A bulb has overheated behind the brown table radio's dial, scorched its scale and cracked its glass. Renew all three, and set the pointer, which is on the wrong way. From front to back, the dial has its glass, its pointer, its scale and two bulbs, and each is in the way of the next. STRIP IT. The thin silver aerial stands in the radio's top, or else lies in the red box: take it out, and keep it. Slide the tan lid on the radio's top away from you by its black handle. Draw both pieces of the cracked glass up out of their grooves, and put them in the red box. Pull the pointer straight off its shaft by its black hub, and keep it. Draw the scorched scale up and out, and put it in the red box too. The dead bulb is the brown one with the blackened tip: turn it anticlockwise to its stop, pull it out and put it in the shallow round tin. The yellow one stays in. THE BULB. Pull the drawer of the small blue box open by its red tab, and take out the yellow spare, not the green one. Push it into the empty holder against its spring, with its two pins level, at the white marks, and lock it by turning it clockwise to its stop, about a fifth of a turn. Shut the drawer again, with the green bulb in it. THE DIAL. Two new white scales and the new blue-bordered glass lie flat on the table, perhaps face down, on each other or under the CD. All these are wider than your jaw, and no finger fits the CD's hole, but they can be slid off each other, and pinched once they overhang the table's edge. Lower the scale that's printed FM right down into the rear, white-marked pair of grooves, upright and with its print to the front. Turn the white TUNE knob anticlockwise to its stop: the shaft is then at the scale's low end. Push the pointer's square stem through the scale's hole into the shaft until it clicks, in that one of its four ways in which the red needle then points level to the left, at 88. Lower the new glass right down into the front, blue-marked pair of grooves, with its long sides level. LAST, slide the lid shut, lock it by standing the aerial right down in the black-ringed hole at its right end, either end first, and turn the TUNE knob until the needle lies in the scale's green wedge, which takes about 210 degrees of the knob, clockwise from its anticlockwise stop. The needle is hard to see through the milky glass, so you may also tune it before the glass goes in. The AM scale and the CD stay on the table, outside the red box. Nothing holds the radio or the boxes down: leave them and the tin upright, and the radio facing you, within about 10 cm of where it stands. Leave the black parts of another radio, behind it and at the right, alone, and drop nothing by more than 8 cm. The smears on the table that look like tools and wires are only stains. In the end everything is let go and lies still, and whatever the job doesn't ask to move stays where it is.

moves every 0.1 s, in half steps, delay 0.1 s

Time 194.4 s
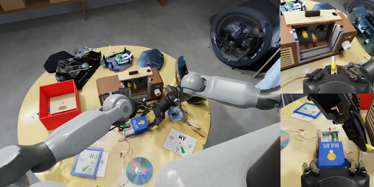C552 R504718369433571478468500595068e634642343 L507698386531573561595475482014e423624278

L504498500
hold
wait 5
L501500507500498500500e504500506
L504496521500488500500e510502522
L505492539498478499500e520502539
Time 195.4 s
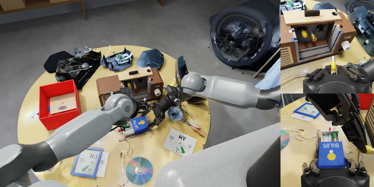C552 R504718369433571478468500595068e634642343 L507697387528573562596475487014e425624282

L509492545496470500500e529500554
L503496543493466501500e534496561
L505500528490466502500e536494562
L499504517489468506500e535492555
L502504505487476505500e530494546
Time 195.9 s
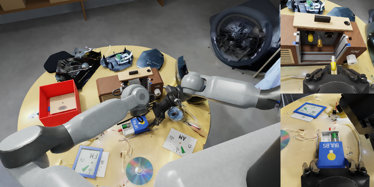C552 R504718369433571478468500595068e634642343 L509696395508578562595476517014e431624293

L502504501492486503500e518494528
L497500503497494501500e506496511
L496502500
L495500502
L497500503
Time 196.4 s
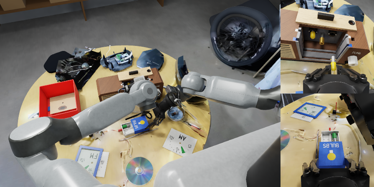C552 R504718369433571478468500595068e634642343 L509697395504581559594478524014e435623299

L497500503
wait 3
L493500521500500504500e510496513
L483502564499500513500e532490542
L473500597498500519500e551482562
L471496586497498516500e545482552
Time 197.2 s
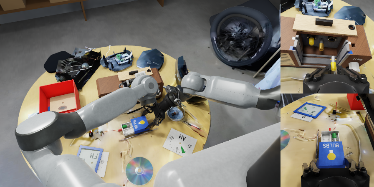C552 R504718369433571478468500595068e634642343 L507697406499581558596485523015e439622303

L480498541499498508500e520490524
L491502511
hold
hold
hold
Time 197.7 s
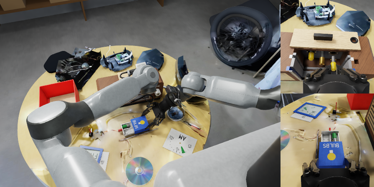C552 R504718369433571478468500595068e634642343 L505697411495582558596488524015e443620309

hold
L499500502
L499500506498500499500
L497498512
L495498515499500497500
L495498517
L495498517
L497496512
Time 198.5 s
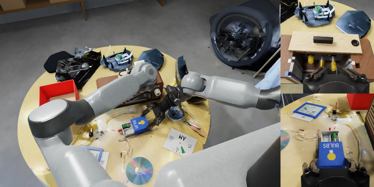C552 R504718369433571478468500595068e634642343 L504697414496582556596488524015e444620310

L497496512
L497498512
L496500514501498498500
L498500510
L497500507
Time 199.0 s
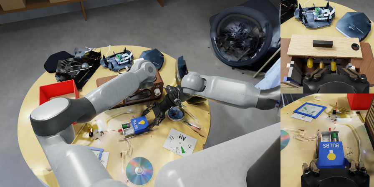C552 R504718369433571478468500595068e634642343 L504697417497582557596487524014e445619311

L498500504
hold
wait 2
L499500502502500495500
L499500502502500490500
L500500500501500494500
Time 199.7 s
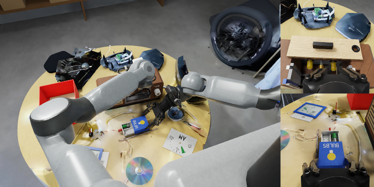C552 R504718369433571478468500595068e634642343 L503697418499582557596484524014e445620310

hold
L499500497500500500514
L499500497500500500506
L500500500
L498500499
